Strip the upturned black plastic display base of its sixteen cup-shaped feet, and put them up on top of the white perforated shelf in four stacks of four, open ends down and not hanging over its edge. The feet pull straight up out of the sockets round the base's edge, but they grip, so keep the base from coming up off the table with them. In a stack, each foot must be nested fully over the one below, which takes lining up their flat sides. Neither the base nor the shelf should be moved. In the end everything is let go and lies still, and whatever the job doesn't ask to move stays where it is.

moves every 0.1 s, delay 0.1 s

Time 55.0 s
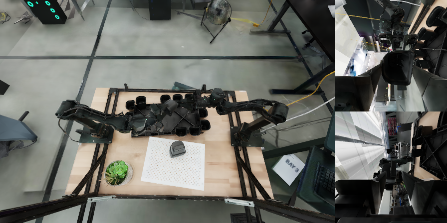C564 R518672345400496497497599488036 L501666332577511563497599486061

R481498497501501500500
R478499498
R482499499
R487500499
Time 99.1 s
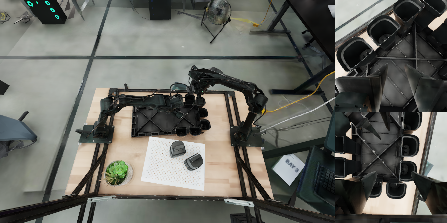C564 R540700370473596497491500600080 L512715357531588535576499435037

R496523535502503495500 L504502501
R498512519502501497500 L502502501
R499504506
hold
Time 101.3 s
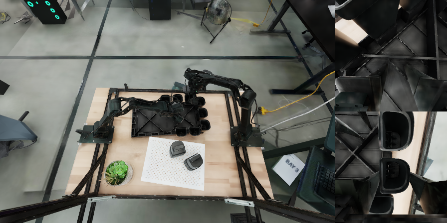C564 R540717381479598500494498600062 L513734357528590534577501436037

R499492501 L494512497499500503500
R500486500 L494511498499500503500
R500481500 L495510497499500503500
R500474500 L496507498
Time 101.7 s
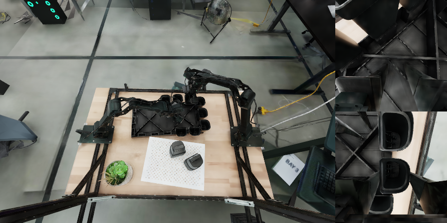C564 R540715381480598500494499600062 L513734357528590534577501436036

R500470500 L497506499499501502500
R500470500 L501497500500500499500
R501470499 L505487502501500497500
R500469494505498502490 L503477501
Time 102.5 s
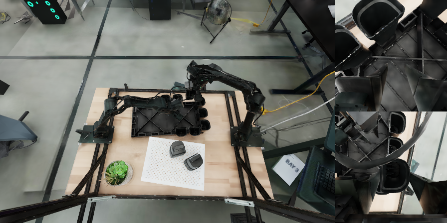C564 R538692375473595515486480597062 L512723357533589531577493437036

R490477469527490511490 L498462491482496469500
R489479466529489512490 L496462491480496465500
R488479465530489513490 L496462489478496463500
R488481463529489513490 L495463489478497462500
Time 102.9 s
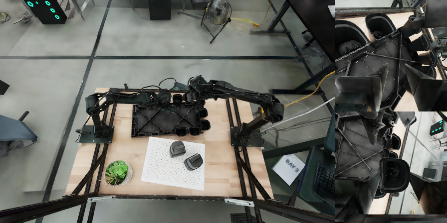C564 R533684363457578545478443579062 L511708354567573512568446451036

R488482462529489513490 L494462489477497462500
R488484462528490513490 L492464490477497463500
R489485463527491513490 L492464491477498464500
R490487467524492511490 L493468492479499467500
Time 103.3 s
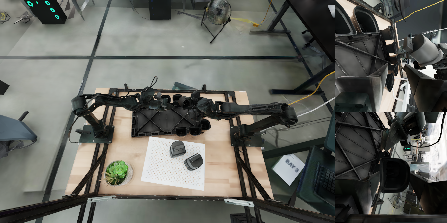C564 R527677347438547562479413545062 L508693350595532499532407480036

R490489469523492510490 L493470493480499469500
R492491474518494508490 L494476494483500474500
R494493479515496506490 L494480496486501479500
R497495489507498504490 L497490498492500489500
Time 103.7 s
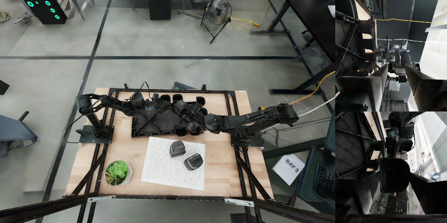C564 R523673336427520565486402515062 L506682348600493498493401508036

R499498496 L499496499497500496500
hold
hold
hold
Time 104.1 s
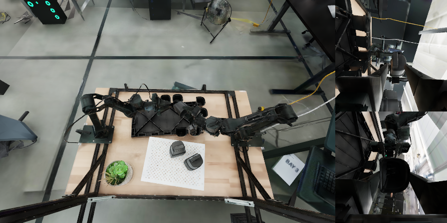C564 R522673334426517565487401511062 L505681348599487499487402513036

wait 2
L506499501
L513497501
L520496502501499500500
L523496502
L519495503
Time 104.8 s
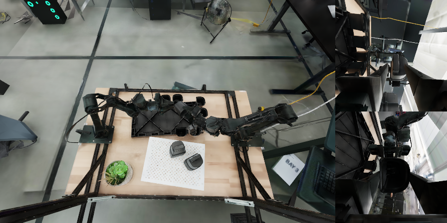C564 R522673334426517565487401511062 L511680348599487499487402512036

L513497502
L507499501500499500464
L503499501500499500464
L501499501500500500477
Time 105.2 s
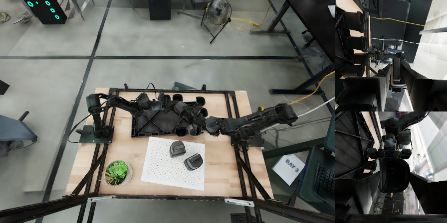C564 R522673334426517565487401511062 L516679348599487499487402512018

L500499501500500500490
R500499500500500500519 L501500500500500500490
R500499501500500500519 L501499500500500500490
R502499498500500500515 L500500501
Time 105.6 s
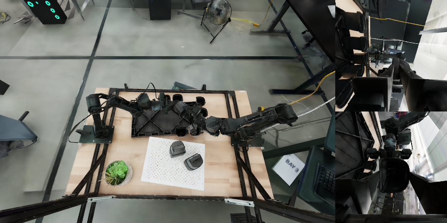C564 R522672334426516565488401511071 L516679348599487499487402512011

R504500495 L499500502
R508500490 L497500504
R511500487 L496501505
R515503495493506502500 L489500495507504503490
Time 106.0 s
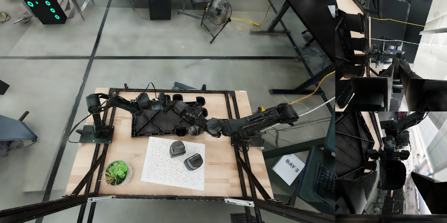C564 R524672331426516565488401511079 L515680349599487500488401512011

R516509505485512504500 L483498484514507506490
R518514517478518507500 L477496470522511507490
R518518521475521508500 L474496463526513508490
R519522528472525509500 L471496455529516508490
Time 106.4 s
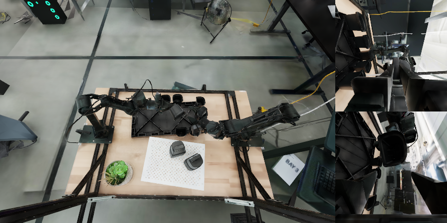C564 R531675334436525573500405533079 L508678342599495486494401491011

R520524531470527509500 L470496449530517508490
R521526533469529509500 L470495445531518506490
R522527533469531509500 L471495441532519505490
R522528533469533508500 L475495440533519504490
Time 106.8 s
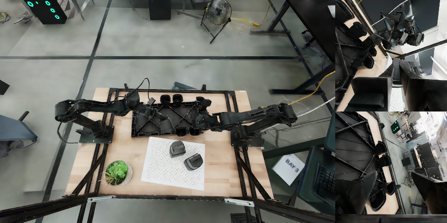C564 R541686348465552578537431563079 L494674319591516461493415448011

R521527533468534508500 L479494438533519504490
R521527532468534507500 L488494438533518503490
R521526531469534507500 L495495438532517502490
R520525528470534507500 L503496440531516500490
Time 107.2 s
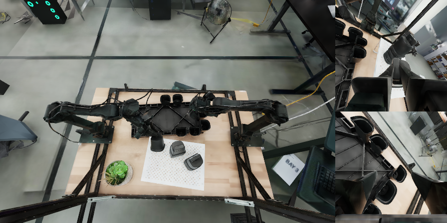C564 R549695359488577563570462560079 L488672296579536451478442422011

R519523526470534507500 L508497442531515499490
R517520523471532506500 L513500448529512498490
R515519520472530506500 L514501451527511498490
R512515515477526505500 L514503462522508498490
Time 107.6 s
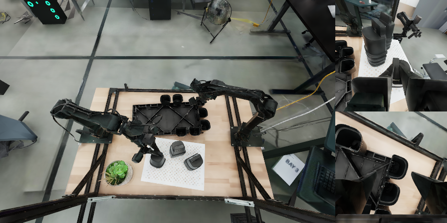C564 R557704369501596530595490530079 L491671272571554454459479411011

R510512512481522504500 L511503468519507498490
R505506506490511502500 L507502484510504499490
R502503502496504501500 L502500495503501499490
hold
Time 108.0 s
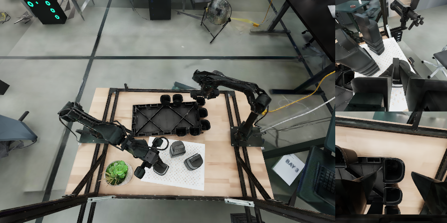C564 R560708373500600509600499506079 L494673262569561461451500413011

hold
hold
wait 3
R501504500 L500505499
R500509500 L499508499501500501490
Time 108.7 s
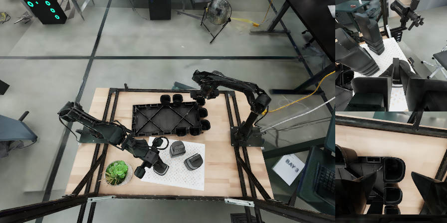C564 R561709372500600509600499506079 L494673262569561461451499413011

R500516500 L499512500
R500520501 L500513500
R500517500 L501510500500500500526
R500513500 L501503500499500500526
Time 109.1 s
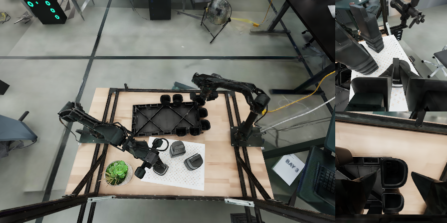C564 R561715373500600509600499506079 L494677262568562461451499413013

R500507500500500500467 L500501500500500500521
R500503500500500500467
R500501500500500500478
R500501500500500500486
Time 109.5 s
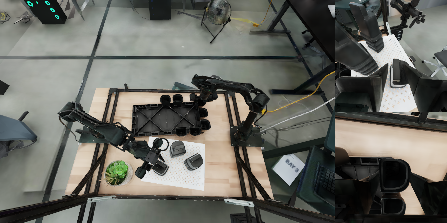C564 R561717372500600508600499506062 L494678262568562461451499413035

R500501500500500500486
R501501500500500500486
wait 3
L497493501
L494489503
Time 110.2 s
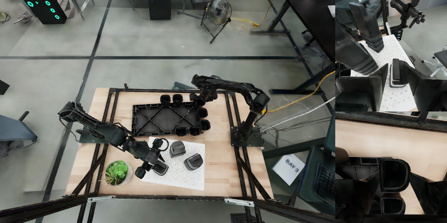C564 R561717372500600509600499506062 L494677262568562461451499413035

L491478505
L489472506
L492480518499496503500
L497491529499490505500
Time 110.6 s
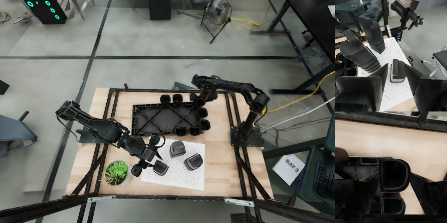C564 R561717372500600509600499506062 L491669265568562462452499412035

L502505541498484508500
L505513546498481510500
L510521554498478512500
L512526558498476513500
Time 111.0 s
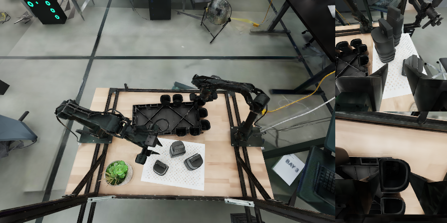C564 R561717372500600509600499506062 L493671281568570476473493404035

L514532560498474513500
L514535561498473513500
L515537561497473513500
L516538561497473513500
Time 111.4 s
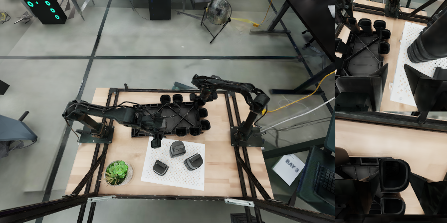C564 R561717372500600509600499506062 L499685306558581498511490401035

L517540560497473512500
L516540558497473511500
L515542557498474510500
L515543556498474509500
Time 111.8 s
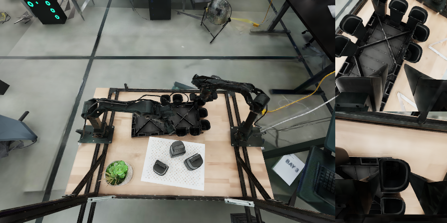C564 R561717372500600509600499506062 L506701330541590515549492413035

L514544551498477507500
L514543546498479506500
L511541538499483505500
L509538531499486503500
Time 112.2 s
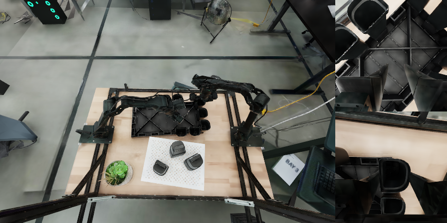C564 R561717372500600509600499506062 L512719350525594524574497433035

L505534517500492502500
L503530505
L501521499
L501514499
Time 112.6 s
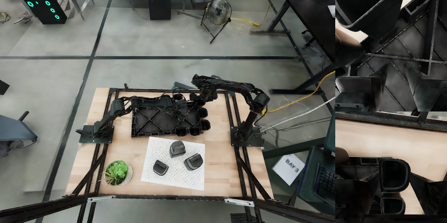C564 R561717372500600509600499506061 L513732356520595526580500441035

L499509499499500500500
L497509498499501501500
R499499500 L495511497498501503500
R499498501 L493515497498500505500
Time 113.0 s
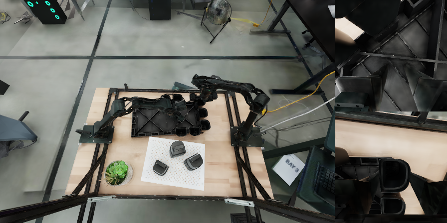C564 R561717372500600509600499506061 L513735356520594526580499440036

R499495501 L492514497498500504500
R499491501 L494512497499500503500
R499486501 L495511497499500503500
R499481501 L495511498499500503500
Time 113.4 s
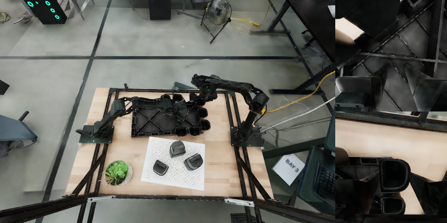C564 R561717372501600508600498506062 L513735356520594526580499440036

R500474501 L496509499
R499469501 L496508498
R500469500 L501497500500500499500
R500468500 L505487502501500497500
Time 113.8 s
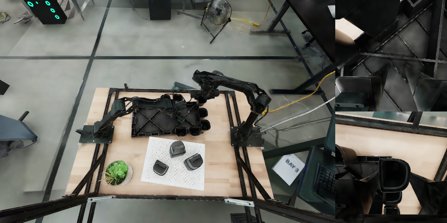C564 R561707372501600508600499506062 L513735356520595526580500440036

R495469497500500505490 L502478501
R490470493498500509490 L501467499
R485472487496499514490 L499462496506506497500
R482473483495498517490 L497462493512512495500
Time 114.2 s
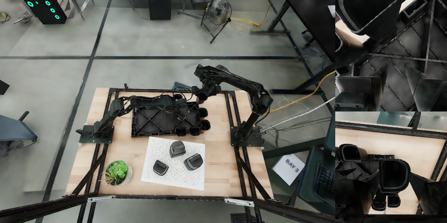C564 R558696371493600506600507507062 L513726356520594526580500440036

R479476478493498520490 L495462489519519494500
R477477475492498521490 L495461487522522492500
R476478472491497522490 L493461484525524491500
R475478470491497523490 L492461482527526490500
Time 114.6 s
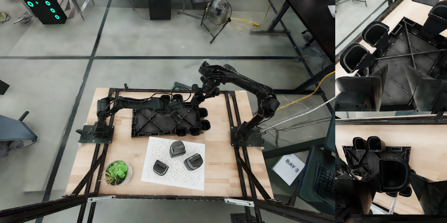C564 R550687362466594497594534507062 L511711351539583541561510421036

R474480469490496523490 L490461479529527489500
R473479468490496524490 L489460477530527488500
R474479467489495524490 L488462476531527488500
R475480467489495523490 L487463475531527488500
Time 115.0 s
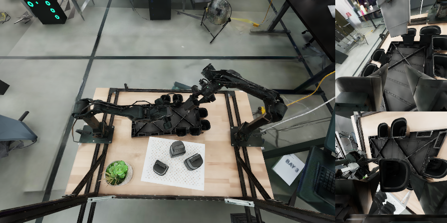C564 R538681350438577484577563505062 L507695342569555547532535412036

R475480468489494522490 L487464474532527487500
R476480468489493522490 L487464472533527487500
R477481469489492521490 L487466472533526487500
R478481470489492520490 L486467472533525486500
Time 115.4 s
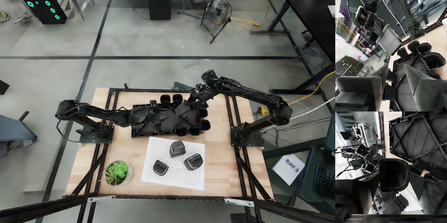C564 R527674338420551469554584499062 L502680332592521532510567427036

R480482473490492519490 L486470472532524485500
R482483474491492518490 L487473473532523485500
R485485477492492515490 L488476476530521486500
R486486479492493513490 L489479477528519487500
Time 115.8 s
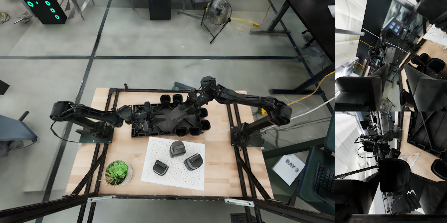C564 R517668326414521453528596491062 L495668320599490496508593463036

R489489484494494511490 L491484481524516489500
R492490487496495509490 L492487484520513491500
R496494493498497505490 L496494491511507495500
R499496498 L499498496503503498500
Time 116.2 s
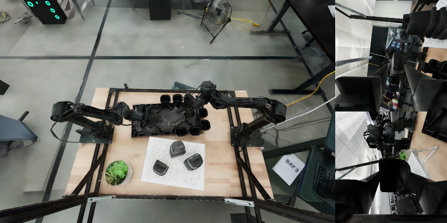C564 R514665322415509447518597487062 L492663314595480476516597484036

hold
R500498501
R500497500
R500497500
